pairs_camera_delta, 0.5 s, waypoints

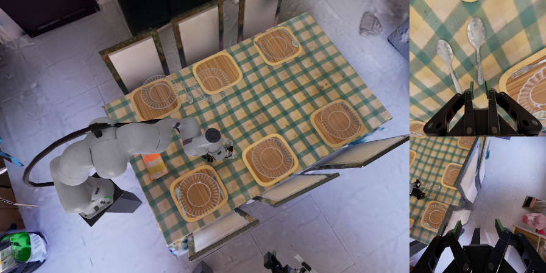R 288 454 919, 31 -10 95, 76 63 -18, 88. L 31 94 1414, -1 29 96, -8 95 -29, 33. Camera 1412, 0 -29 -96

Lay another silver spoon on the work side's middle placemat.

L: position x=+0 y=+7 z=+13 rotation rx=-0.3 ry=-1.0 rz=-2.6 grip=+1
